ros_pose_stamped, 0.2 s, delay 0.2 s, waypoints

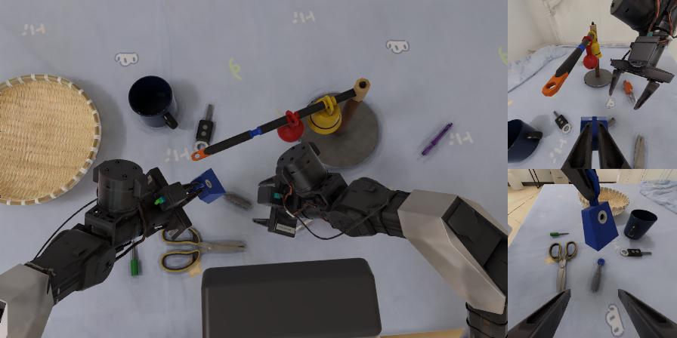R 316 6 112, 17 57 -81, 97 -23 4, 62. L 336 120 182, 41 -63 -66, -88 -45 -12, 5. Camera 168 32 1002, 23 -2 -97, -8 -100 0
right_pose: {position: {x: 0.3163, y: 0.0062, z: 0.1120}, orientation: {x: -0.742, y: -0.594, z: -0.256, w: 0.176}}
right_gripper: {position: 0.0624}
left_pose: {position: {x: 0.3363, y: 0.1201, z: 0.1818}, orientation: {x: 0.765, y: -0.496, z: 0.376, w: 0.167}}
left_gripper: {position: 0.0050}

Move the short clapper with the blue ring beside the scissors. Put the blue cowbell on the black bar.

right_pose: {position: {x: 0.3205, y: -0.0042, z: 0.1720}, orientation: {x: -0.691, y: -0.633, z: -0.286, w: 0.201}}
right_gripper: {position: 0.0623}
left_pose: {position: {x: 0.3316, y: 0.0603, z: 0.2218}, orientation: {x: 0.715, y: -0.542, z: 0.393, w: 0.202}}
left_gripper: {position: 0.0000}
